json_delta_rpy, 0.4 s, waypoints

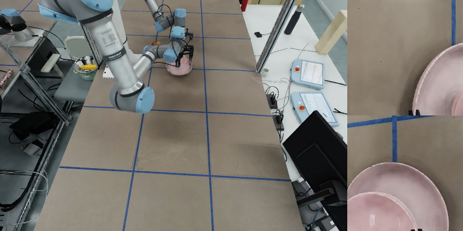R 402 -63 78, 1 23 -97, -1 -97 -23, 5. L 405 88 29, 0 -38 -92, -2 -92 38, 5. Camera 426 -1123 1004, -3 56 -83, 100 5 0

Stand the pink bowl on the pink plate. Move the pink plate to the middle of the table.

{"right": {"position": {"x": -1.0, "y": -0.1, "z": -10.9}, "rotation": {"roll": -0.2, "pitch": 0.1, "yaw": -0.1}, "grip": 0.00}, "left": {"position": {"x": 0.1, "y": 0.0, "z": 0.1}, "grip": 0.00}}
